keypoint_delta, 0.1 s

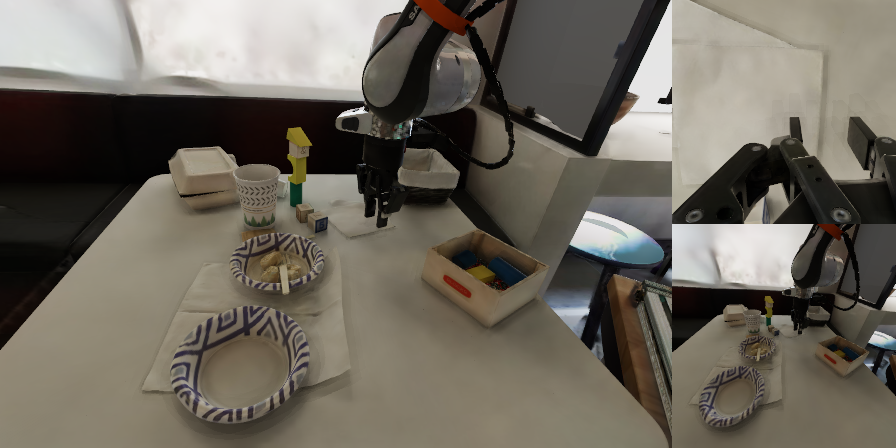R 98 329 593, 0 100 0, 47 0 -88, 40. Camera 366, 3 51 86, 100 -6 0

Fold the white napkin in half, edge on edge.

R499515502502500496498500504
